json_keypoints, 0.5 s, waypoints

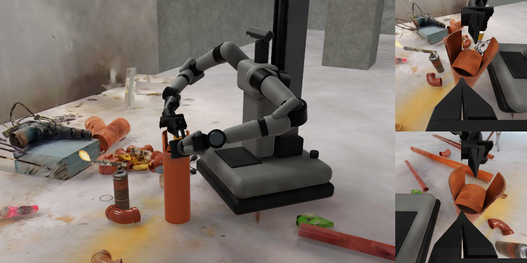R 376 28 344, -1 89 -47, 100 1 -1, 0. L 424 176 343, 0 -89 -46, -100 -1 2, 0. Camera 891 1625 974, -33 -88 -34, -94 35 0
{"right": {"points": [377.3, -78.1, 400.1, 365.7, 28.0, 344.4, 385.7, 28.2, 344.1]}, "left": {"points": [423.5, 282.6, 398.1, 413.6, 176.2, 342.7, 433.6, 176.4, 342.3]}}

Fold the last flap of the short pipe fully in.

{"right": {"points": [413.1, -92.2, 405.5, 388.4, 12.5, 351.4, 408.2, 15.2, 351.2]}, "left": {"points": [389.1, 296.4, 406.7, 393.2, 189.3, 351.8, 413.0, 191.9, 351.9]}}
